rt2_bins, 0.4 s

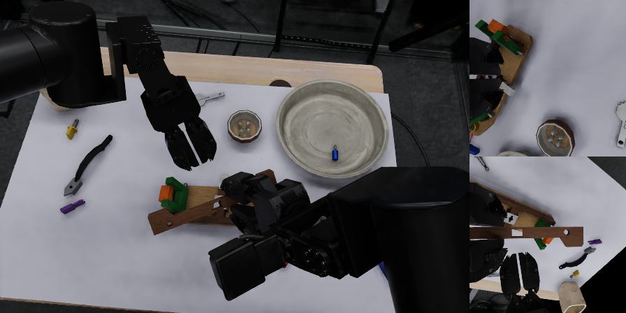R 337 37 183, 36 52 -78, 74 34 58, 17. L 430 109 126, -27 -27 -92, 48 -87 11, 5. Camera 155 21 759, 41 3 -91, 7 -100 0

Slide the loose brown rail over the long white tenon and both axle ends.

0 144 120 130 134 105 142 255 128 128 128 128 128 128 241
